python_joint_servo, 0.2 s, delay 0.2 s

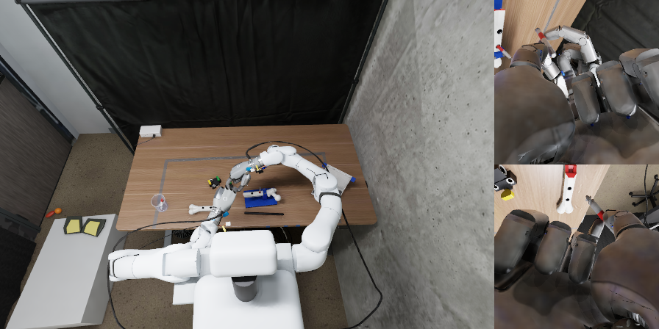R joints 19 -35 -92 -68 15 57 35, 413 52 210, -49 20 -85, -44 -90 4, 4, tips -55 -157 226, -54 -168 228, -30 -144 134, -9 -147 131, 10 -154 123. L joints 44 73 75 -156 105 49 -28, 383 62 244, 65 3 -76, 74 -23 63, 16, tips -58 155 221, -57 179 222, -30 153 127, -9 155 123, 10 161 115. Camera -190 -2 1392, 54 -2 -84, -5 -100 -1
right.servo_j([0.325, -0.609, -1.606, -1.180, 0.256, 0.998, 0.611])
right.gripper.move(0.004)
right.move_thumb(-0.055, -0.157, 0.226)
right.move_index(-0.054, -0.168, 0.228)
right.move_middle(-0.030, -0.144, 0.134)
right.move_ring(-0.009, -0.147, 0.131)
right.move_little(0.010, -0.154, 0.123)
left.servo_j([0.771, 1.281, 1.304, -2.728, 1.824, 0.858, -0.490])
left.gripper.move(0.016)
left.move_thumb(-0.058, 0.155, 0.221)
left.move_index(-0.057, 0.179, 0.222)
left.move_middle(-0.030, 0.153, 0.127)
left.move_ring(-0.009, 0.155, 0.123)
left.move_little(0.010, 0.161, 0.115)

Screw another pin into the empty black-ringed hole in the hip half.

right.gripper.move(0.001)
right.move_thumb(-0.055, -0.157, 0.227)
left.servo_j([0.759, 1.252, 1.303, -2.685, 1.804, 0.850, -0.471])
left.move_index(-0.057, 0.178, 0.222)
